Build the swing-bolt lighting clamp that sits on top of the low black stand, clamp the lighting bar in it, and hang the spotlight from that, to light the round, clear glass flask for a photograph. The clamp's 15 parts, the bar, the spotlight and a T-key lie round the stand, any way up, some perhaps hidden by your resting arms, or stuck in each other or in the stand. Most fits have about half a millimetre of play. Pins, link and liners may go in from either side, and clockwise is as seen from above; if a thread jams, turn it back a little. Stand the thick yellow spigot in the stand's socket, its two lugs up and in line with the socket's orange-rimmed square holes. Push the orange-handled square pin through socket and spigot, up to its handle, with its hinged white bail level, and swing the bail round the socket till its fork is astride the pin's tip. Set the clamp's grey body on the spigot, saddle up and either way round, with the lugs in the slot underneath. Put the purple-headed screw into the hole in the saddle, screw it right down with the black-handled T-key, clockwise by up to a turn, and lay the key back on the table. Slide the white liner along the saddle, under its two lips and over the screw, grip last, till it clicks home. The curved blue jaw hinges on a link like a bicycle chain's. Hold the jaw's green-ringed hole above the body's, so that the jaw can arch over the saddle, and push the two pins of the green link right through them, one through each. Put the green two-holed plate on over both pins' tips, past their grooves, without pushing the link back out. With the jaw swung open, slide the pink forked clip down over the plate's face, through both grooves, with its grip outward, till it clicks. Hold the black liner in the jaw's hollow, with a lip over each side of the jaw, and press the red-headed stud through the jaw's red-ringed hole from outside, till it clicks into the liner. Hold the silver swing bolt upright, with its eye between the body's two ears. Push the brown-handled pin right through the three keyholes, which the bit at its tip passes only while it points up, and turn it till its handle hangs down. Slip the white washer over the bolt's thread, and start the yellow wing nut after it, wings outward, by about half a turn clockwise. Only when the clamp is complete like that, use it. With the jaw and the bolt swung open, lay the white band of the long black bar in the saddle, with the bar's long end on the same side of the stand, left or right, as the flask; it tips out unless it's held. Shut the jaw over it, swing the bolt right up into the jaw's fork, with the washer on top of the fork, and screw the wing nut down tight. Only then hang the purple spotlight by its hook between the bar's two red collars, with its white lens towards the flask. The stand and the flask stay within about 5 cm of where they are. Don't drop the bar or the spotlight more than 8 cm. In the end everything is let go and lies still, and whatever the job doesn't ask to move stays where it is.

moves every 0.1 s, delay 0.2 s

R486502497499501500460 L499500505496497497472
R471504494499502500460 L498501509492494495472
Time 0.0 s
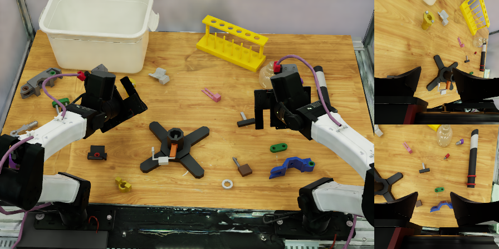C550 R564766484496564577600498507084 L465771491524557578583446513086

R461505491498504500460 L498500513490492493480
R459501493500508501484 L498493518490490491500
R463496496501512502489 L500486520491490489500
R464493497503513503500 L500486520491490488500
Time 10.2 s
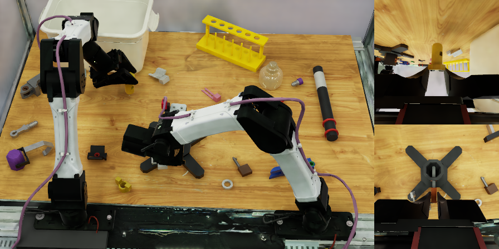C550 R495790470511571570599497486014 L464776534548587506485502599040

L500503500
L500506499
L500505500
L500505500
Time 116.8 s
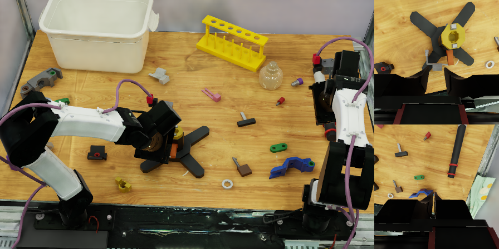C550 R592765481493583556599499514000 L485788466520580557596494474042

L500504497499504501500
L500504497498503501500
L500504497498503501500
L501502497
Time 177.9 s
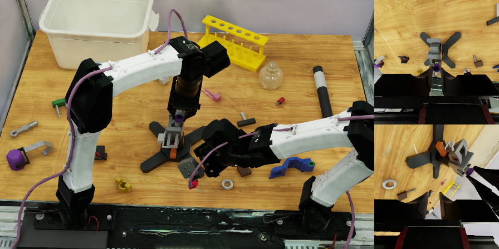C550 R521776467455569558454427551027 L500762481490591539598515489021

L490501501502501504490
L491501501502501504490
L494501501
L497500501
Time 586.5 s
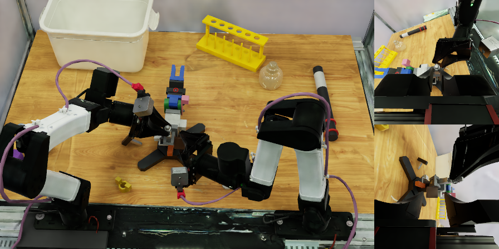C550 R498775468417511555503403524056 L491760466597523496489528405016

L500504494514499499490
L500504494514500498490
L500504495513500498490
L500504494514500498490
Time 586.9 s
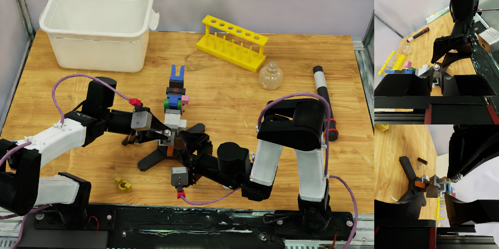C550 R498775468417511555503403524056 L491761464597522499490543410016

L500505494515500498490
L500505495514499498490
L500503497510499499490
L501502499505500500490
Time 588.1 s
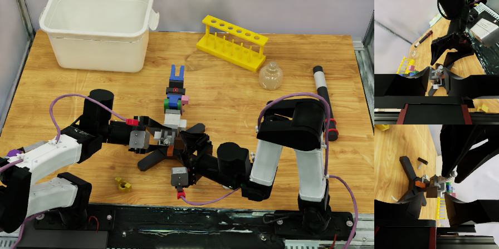C550 R498775468417512555503403524056 L492761461598519502490559420039

L499503500
L499502501
L499502501
L499502501
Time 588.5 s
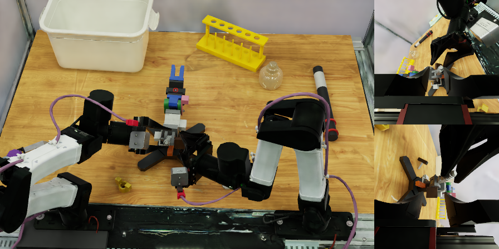C550 R498775468417512555503403524056 L492762461598519502490559420039

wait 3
R507499496 L491499501
R514498491 L483498501
R515496490496501497500 L472496499
R511488492493503496500 L468492494
R505484496489506494500 L478491491499504500500
R504494498484508488500 L491489488500507499500
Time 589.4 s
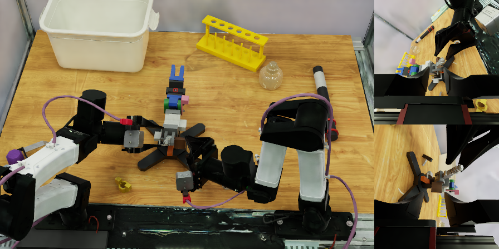C550 R502775466418515555500404527056 L483763464597521509495559420039

R504507499481508481500 L501494485499508498500
R507516498479508477500 L504493488499507498500
R513521497478509475500 L504490492500505498500
R516522495478509475500 L504490494500504498500
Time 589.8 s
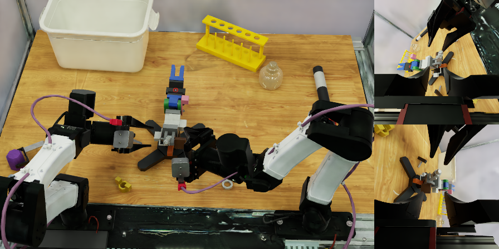C550 R501768466422526557497408539056 L480763462597522507493559420039

R518520494478509476500 L503490496500503498500
R520516492479509477500 L502492497501503498500
R522513491479509479500 L501495499
R524512490479508479500 L501498499
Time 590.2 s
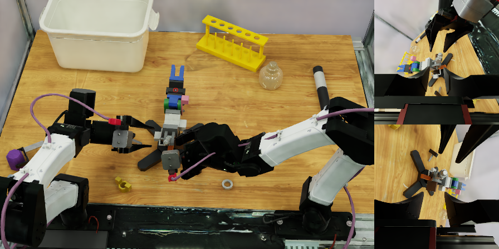C550 R502772465434551554484419557056 L481761461598520504491559420039

R525514489479508479500
R526517488478508479500
R529518488478508478500 L500502502
R530516487478508479500 L500501502
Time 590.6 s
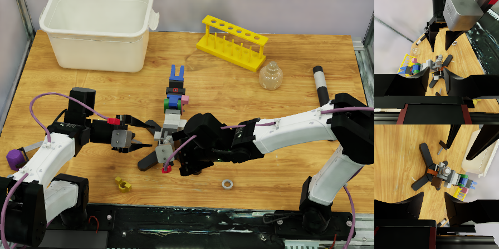C550 R505773463447569549478433571056 L481760461598519503491560420039

R531515486478508480500 L500501502
R531514485478508480500 L500501502
R533514484478508480500
R534514482477508480500
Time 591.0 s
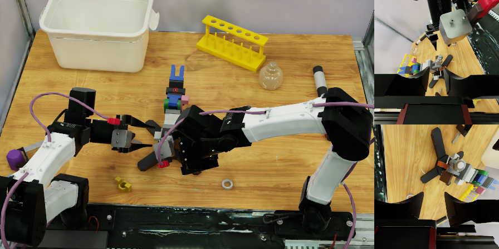C550 R511777461463585538474451584056 L481760461598519503491559420039

R536513481477508481500
R537513480477508481500
R537512479478507481500
R534510480480506483500
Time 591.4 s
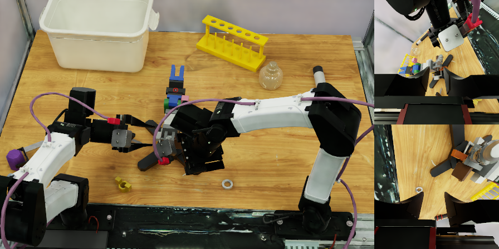C550 R518782458480595524476472593056 L481760461598519503491560421039

R530507481483505485500
R524506484486504489500
R518505488489502492500
R515505490491502493500
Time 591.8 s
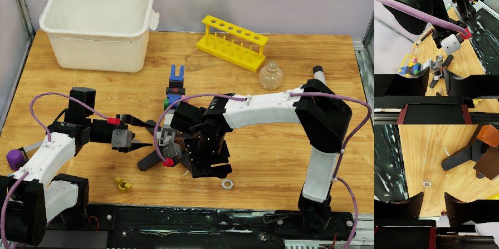C550 R525787455493599510479488597056 L481760461598519503491560421039

R514505491493501494500
R514506491493501494500
R515507491493501494500
R515508491493501494500
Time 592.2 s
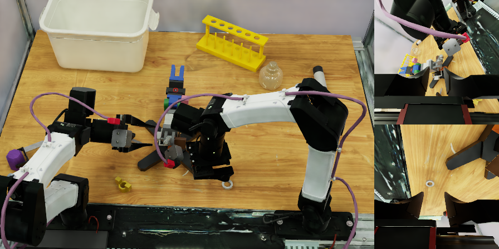C550 R526788454495600507480492598056 L481760461598519503491560421039

R515507491494501494500
R513504492495501495500
R511501493495500496500
R511501493495500496500
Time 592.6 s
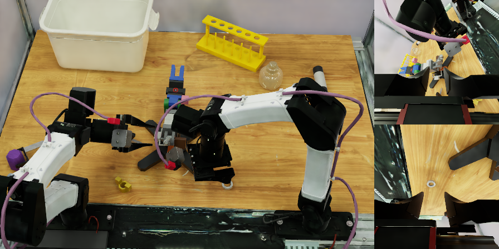C550 R527790453497600505480495598056 L481760461598519503491560421039

R511501493495500496500
R511501494496500496500
R511501494496500496500
R510501494497500496500
R507500496498499497500
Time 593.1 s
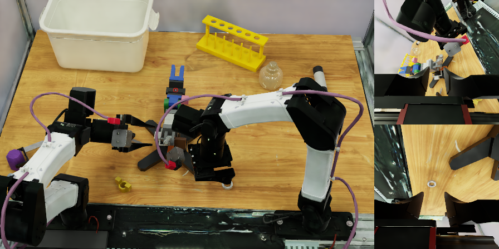C550 R528790452498600503481497598056 L481760461598519503491560421039

R504500497
hold
hold
hold
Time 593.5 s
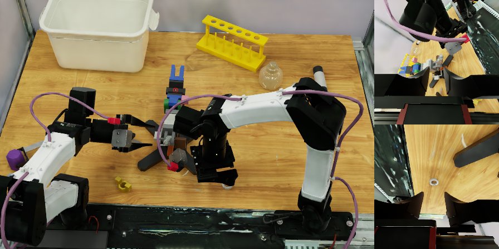C550 R530790452500600501481499598056 L481760461598519503491560421039

hold
R499493501 L492501503495493501500
R499486501 L485502507491486502500
R499493501 L478502509487481503500
R496500502 L474503512485478503500
R494502503 L473504512483477503500
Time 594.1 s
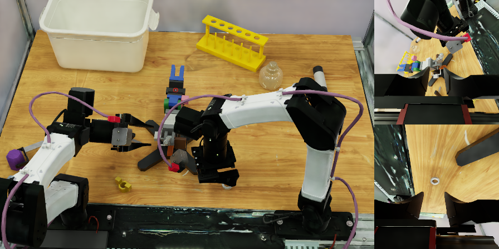C550 R531790451503600500481501598056 L478760463597521513499555416039

R494501503 L474504512483477503500
R495501503 L474499512484477503500
R494500503 L474496512486477503500
R494500503 L473495513486476503500
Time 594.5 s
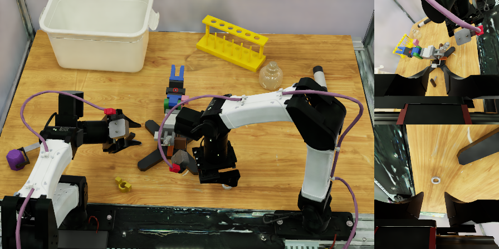C550 R531790451503600500481501598056 L471762465592527528514542411039

R494500503 L472496513486476503500
R494500503 L472496513486476503500
R496500502 L471496513486476503500
R498500502 L472497513486476503500
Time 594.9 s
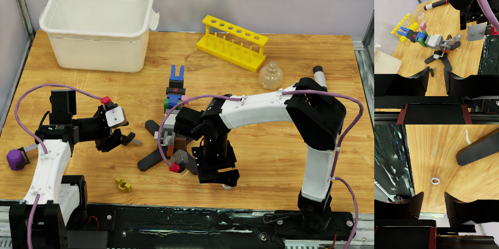C550 R530790451502600500481500598056 L464762468584534543534530411039

R499499501 L471498513485475503500
L471498514485475503500
L470497514486475504500
L469497515487474504500
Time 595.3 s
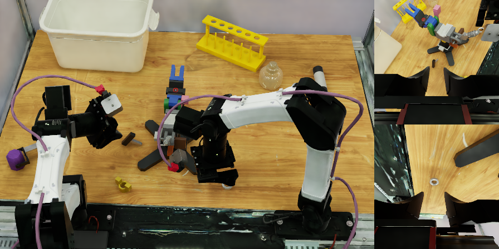C550 R530790452501600501481499598056 L456763471570545555554517417039

L469496515487474504500
L468496515487474504500
L467495515488474504500
L467495515488474504500
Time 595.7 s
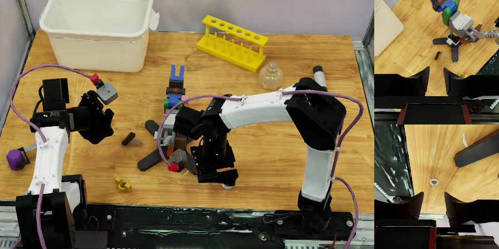C550 R530790452501600501481499598056 L450764474557555560569508428039

L467495514489474504500
L467493514489474504500
L467493514489474504500
L474492511493480504500
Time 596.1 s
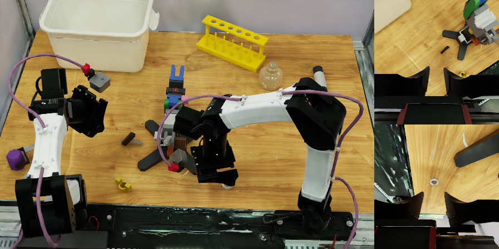C550 R530790452501600501481499598056 L442765477540568562584500446039

L476492510494481504500
L477492509495483504500
L478490510496483504500
L482489509498487503500
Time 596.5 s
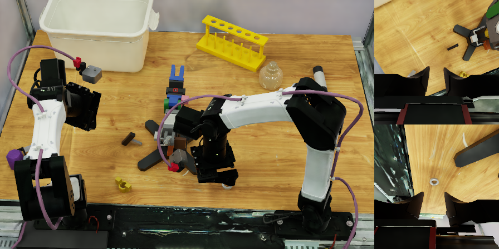C550 R530790452501600501481499598056 L437766479529575559591497460039

L483491508499489503500
L484490507499490503500
L483489508499489503500
L483489509499489503500
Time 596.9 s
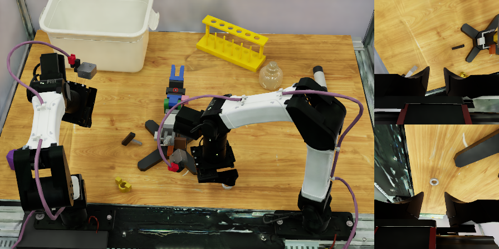C550 R530790452501600501481499598056 L434766480522579557595496469039

L483490508499489503500
L485490507500491503500
L488489506501493502500
L491489505503495502500
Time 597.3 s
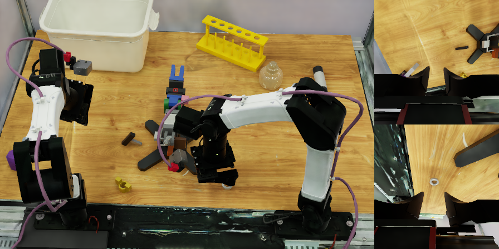C550 R530790452501600501481499598056 L431766481516582555597497477039

L492489505503496502500
L493489505504497502500
L493489505504498502500
L494490505504498501500
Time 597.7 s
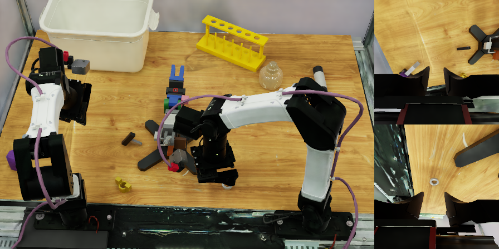C550 R530790452501600501481499598056 L430766481514583554598497479039

L496492504503499501500
L498495502
L500497501
hold
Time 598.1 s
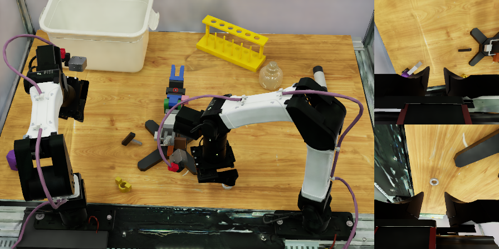C550 R530790452501600501481499598056 L429764483512582557598498481039

hold
hold
hold
hold
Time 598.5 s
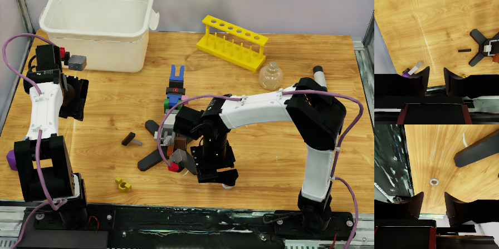C550 R529790452500600501481499598056 L429763483512581557598498481039

R499509500
R499516500500500499500
R500521499
R501526499
R503527498499500497500
R503525498
R502522498
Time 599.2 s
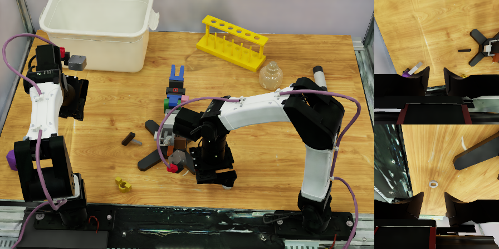C550 R529794452500600501481499598056 L429763483512581557598498481039

R502521498
R503521497
R504521497
R504519497
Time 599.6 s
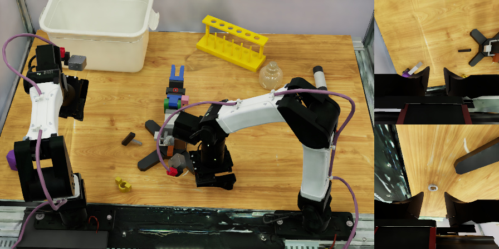C550 R529797452500600502481498598056 L429763483512581557598498481039

R504516497
R504513497
R505512496
R506512496499500497500
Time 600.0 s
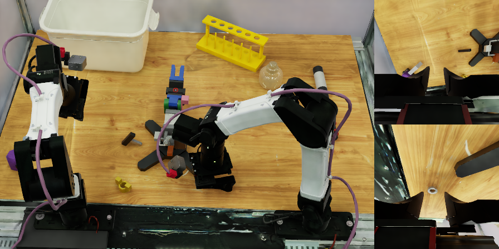C550 R528798452500600502481498598056 L429763483512581557598498481039

R505510496
R503506498
R500502499
hold
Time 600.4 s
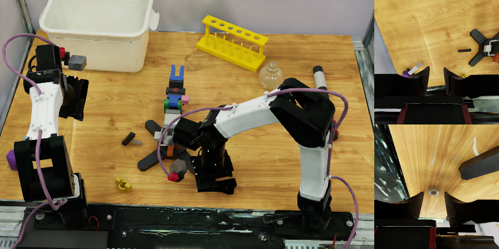C550 R530801451503600501480500598056 L429763483512581557598498481039

hold
R500500500500501500460
R501500500499501500460
R501500500499501500460
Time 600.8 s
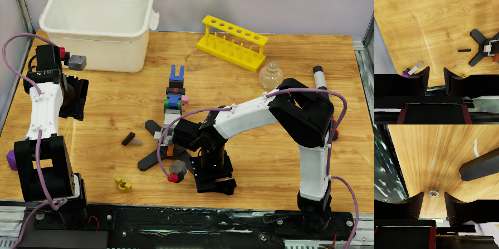C550 R529801452502600501480499598037 L429763483512581557598498481039

R501500500500500500472
R501500500500500500472
R501499500500500500472
hold
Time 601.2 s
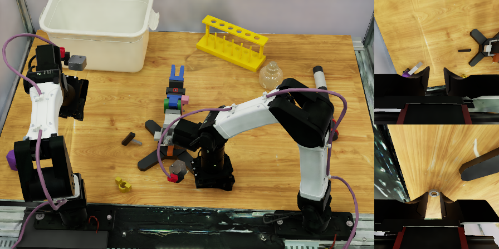C550 R530801451502600501480499598029 L429763483512581557598499481039

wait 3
R500484500 L509501496501505498500
R500469500 L518501492502509496500
R499455500 L526501488503513493500
R496458502 L524502489502512493500
R492456501503494499490 L528502486503514492500
R491457499504488495490 L532503483502516491500
R490461498504487494490 L531505482502515491500
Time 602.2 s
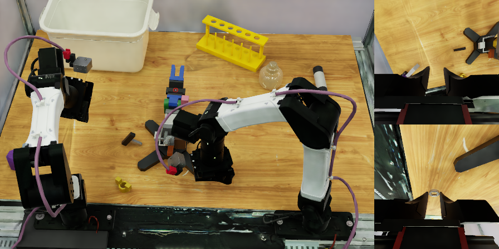C550 R528792452501600502480498598029 L434763481520578559596496472039

R487461498505483493490 L535502479503518489500
R488465499506480490490 L538502475503520488500
R486465500508476488490 L542503470503523486500
R483466500509474488490 L544503467503524485500
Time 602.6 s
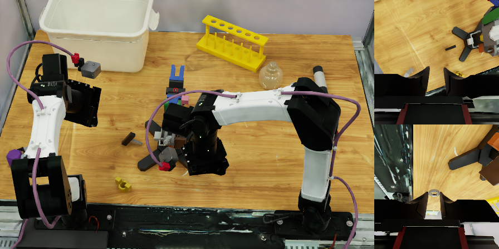C550 R523780451503600508468494594029 L442763477534573559590491458039

R484468502509474487490 L543503465502525485500
R485469503510474487490 L543503463502525485500
R484471504510474487490 L541502461502526484500
R483473504510474487490 L539502460502525484500
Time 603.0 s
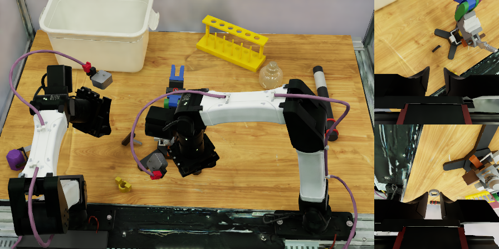C550 R514771451507598518446489584029 L452763470554564554578486439039

R482474504510474487490 L529502469500519487500
R482475505511473487490 L520502477497513491500
R482476504511473486490 L512502485496508494500
R481477504511473486490 L508503488496505496500
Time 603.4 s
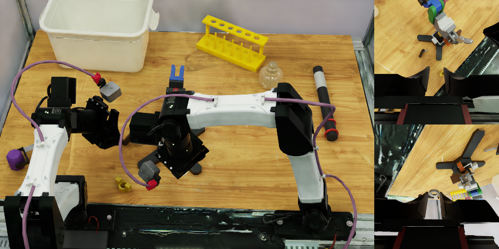C550 R507764450510595528428487568029 L460763463569556546564483425039

R479479505511473487490 L507503489496504496500
R480481505511473487490 L506504490496503497500
R480483506511473487490 L505504491496503497500
R479484505511473488490 L503503493497502498500
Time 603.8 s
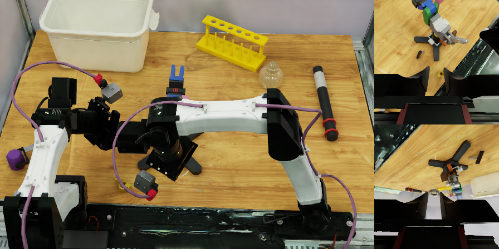C550 R500760450510591539413489547029 L461763462572555544561481423039

R479489505511475489490 L501501496
R479493505511476489490
R481500506510480491490
R482505506508484493490
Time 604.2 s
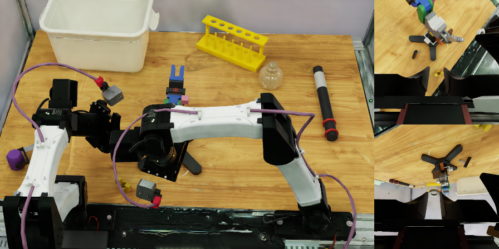C550 R495757450508587549404495526029 L462763460574554540559477422039

R485508506506487496490
R490509508505491496490
R493509508504493497490
R494505509503496498490
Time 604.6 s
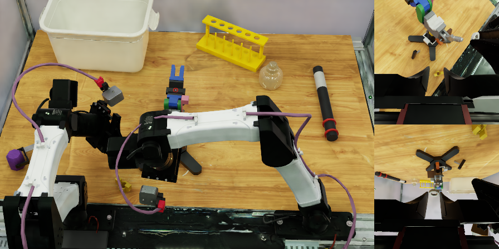C550 R492760452507584553401499515029 L462763460574554540559477422039

R496505510503497499490
R497504511503497499490
R499504511503498498490
R499501510503498499490
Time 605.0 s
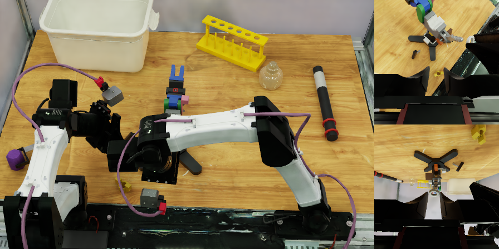C550 R491762452506584554401499512029 L462763460574554540559477422039

R498497508503498499490
R499497507502498499490
R499496506
R499496506
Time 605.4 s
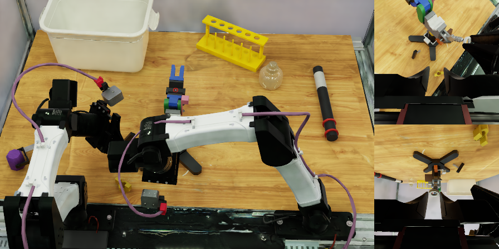C550 R491763453506584554401499511029 L462763460574554540559477422039

R499496505
R499497504
R499497502
R499498501
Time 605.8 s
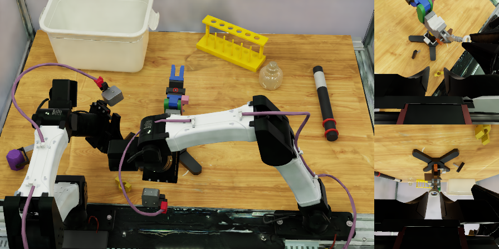C550 R491763454506583555401500510029 L462763460574554540559477422039

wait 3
R499500502501500501490
R499501504502499502490
R499501504
R501501503
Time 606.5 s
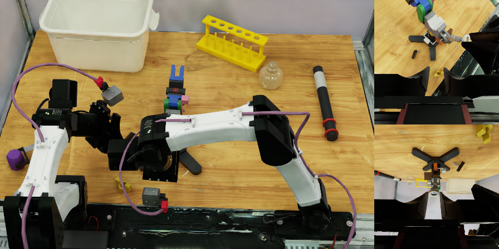C550 R490762455505583556400500510029 L462763460574554540559477422039

R502499501
R502499500
R503499500
R504499500
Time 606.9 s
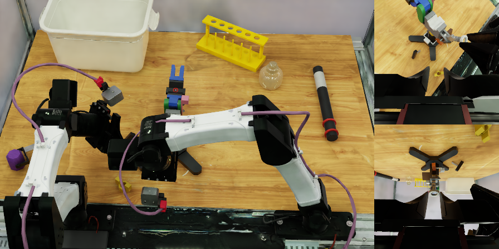C550 R490763456504582557400499509029 L462763460574554540559477422039

R504498500
R503497500
R501496500
R500497500
